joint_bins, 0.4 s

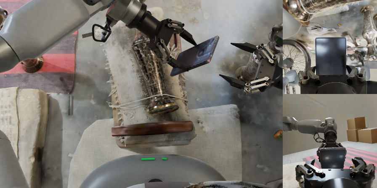R joints -68 46 40 106 45 -18 -65, 418 -153 548, 36 93 -5, 92 -36 -14, 97. L joints -20 -56 63 -74 120 -6 -69, 443 -72 497, -38 -80 -47, 93 -35 -14, 80. Camera 114 48 1273, 28 1 -96, 3 -100 0

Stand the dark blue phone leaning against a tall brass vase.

143 135 111 129 122 124 139 255 128 128 128 128 128 128 128 169
